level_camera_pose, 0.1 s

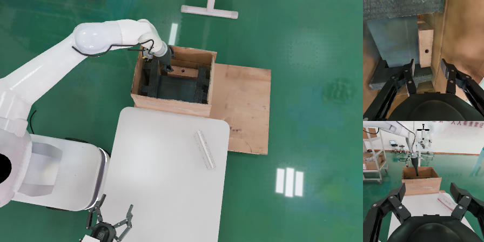R -205 941 -31, 33 12 93, 94 -8 -33, 95. L -41 1280 622, 21 96 17, 13 -20 97, 59. Camera 1416, 0 97 24, 100 0 0
R449735242533512593594492467095 L490820406521596517513480597059

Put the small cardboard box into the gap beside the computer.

L488813404521596517513480597060
